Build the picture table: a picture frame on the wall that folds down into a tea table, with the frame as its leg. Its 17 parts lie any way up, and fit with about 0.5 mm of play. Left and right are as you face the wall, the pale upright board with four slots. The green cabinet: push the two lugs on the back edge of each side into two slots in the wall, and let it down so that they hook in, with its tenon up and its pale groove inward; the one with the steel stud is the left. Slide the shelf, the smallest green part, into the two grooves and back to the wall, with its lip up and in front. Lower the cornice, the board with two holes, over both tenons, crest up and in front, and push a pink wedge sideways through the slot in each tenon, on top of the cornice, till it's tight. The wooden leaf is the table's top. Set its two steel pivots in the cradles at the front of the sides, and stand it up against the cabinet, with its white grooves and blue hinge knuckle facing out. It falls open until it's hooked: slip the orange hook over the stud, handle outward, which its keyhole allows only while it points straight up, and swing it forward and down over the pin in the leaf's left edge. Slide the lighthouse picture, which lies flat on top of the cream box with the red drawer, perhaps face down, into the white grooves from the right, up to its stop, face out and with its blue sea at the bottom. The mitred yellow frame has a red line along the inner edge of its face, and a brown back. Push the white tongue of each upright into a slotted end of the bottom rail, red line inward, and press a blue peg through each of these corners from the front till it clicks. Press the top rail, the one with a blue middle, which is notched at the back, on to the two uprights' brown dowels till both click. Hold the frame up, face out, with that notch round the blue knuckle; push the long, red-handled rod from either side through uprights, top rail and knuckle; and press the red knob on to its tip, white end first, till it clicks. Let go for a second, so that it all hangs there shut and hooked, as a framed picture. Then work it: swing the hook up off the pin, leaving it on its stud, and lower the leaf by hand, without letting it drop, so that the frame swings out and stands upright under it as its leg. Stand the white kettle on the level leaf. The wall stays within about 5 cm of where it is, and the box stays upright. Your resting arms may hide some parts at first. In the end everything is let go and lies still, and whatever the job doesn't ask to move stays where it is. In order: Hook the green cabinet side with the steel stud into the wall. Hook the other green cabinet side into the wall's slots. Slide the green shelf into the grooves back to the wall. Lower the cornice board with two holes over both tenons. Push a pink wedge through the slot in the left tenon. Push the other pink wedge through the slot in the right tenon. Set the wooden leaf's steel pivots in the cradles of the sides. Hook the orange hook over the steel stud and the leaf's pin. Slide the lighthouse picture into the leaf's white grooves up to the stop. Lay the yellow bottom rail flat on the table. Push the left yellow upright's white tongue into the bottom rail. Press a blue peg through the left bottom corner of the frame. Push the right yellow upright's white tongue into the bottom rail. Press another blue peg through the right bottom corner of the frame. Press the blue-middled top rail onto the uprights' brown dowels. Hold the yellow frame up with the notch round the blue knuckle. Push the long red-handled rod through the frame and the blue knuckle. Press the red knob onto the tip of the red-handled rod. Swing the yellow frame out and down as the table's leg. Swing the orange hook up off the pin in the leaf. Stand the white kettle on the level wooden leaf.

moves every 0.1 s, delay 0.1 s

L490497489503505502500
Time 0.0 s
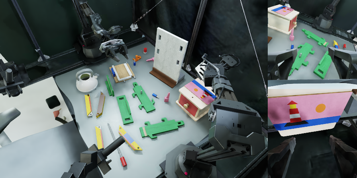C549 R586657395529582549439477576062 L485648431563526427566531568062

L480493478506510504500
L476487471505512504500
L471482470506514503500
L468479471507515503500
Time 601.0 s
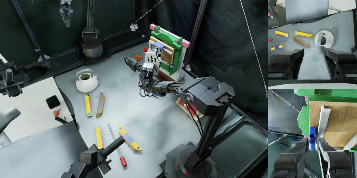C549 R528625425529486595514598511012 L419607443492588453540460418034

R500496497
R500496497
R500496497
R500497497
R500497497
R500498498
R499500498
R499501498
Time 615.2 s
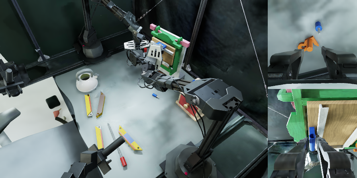C549 R531627429530505595497600495012 L500682483495597525599501516034

R505502502 L502496501
R505502502 L502496501
R505502502 L502496501
R505502502 L502495501
R505502502 L502496501
R505502502 L501496501
R505502502 L501496501
R505502502 L502495501
R504502502 L501496502
R505501502 L501495502
R505502502 L502495501
R505502502 L502503503
R505502502 L502509505
R505501502 L501511507
R505502502 L499510507
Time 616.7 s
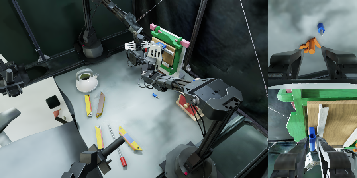C549 R531627429530505595497600495012 L502684483497597524599500515034

R505502502 L498508506
R505502502 L498507506
R505502502 L497506505
R505502502 L498505505
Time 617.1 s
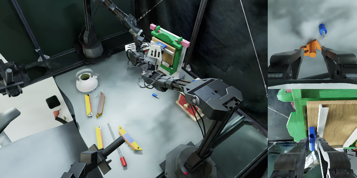C549 R531627429530505595497600495012 L502688484497597524599500515034

R505502502 L497506505
R505502502 L497505505
R505502502 L497503504
R505502502 L498500503
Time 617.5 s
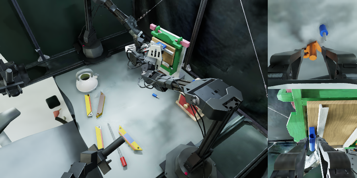C549 R531627429530505595497600495012 L502690485497597524599500515034

R505502502 L497499504
R505502502 L497498504
R505502502 L498498503
R505501501 L498497503
R505502502 L497498503
R505502502 L497498503
R505501502 L497498503
R505502502 L497498503
R505502502 L498498503
R505501502 L498498503
R505502502 L497498503
R505502502 L496497504
R505502502 L494496506500499501500
R505502502 L495495505
R505502502 L496495504
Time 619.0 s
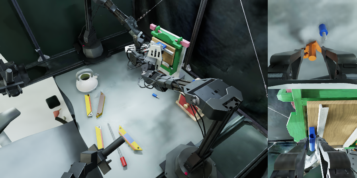C549 R531627429530505595497600495012 L501690485496597524599501516034

R505502502 L497495503
R505502502 L498496502
R505502502 L499496502
R505502502 L500498500
R505502502 L500497500
R505502502 L501497501
R505502502 L501497500
R505502502 L501496500
R505502502 L500496500
R505502502 L501496500
R505502502 L501496500
R505501502 L500496500
R505502502 L501496501
R505502502 L501496500
R505502502 L501496500
R505501502 L501496500
R505502502 L502496500
R505502502 L501494500500501497500
R505502502 L502492500499502496500
R505502502 L501493500499501497500
